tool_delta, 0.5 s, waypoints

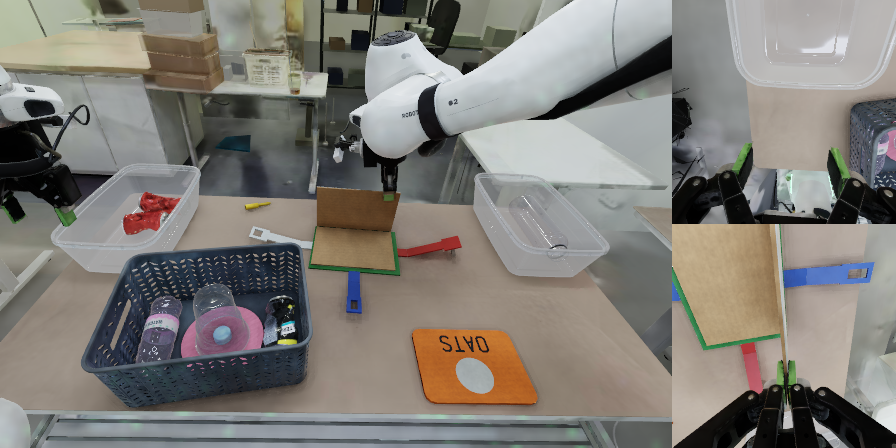R 144 418 656, 15 97 20, 6 -21 98, 5. L -465 356 437, 0 100 -1, 100 0 -1, 73. Camera 555, 3 61 79, 100 -5 0

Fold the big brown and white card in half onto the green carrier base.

R501450514457500506495 L500500500500500500501
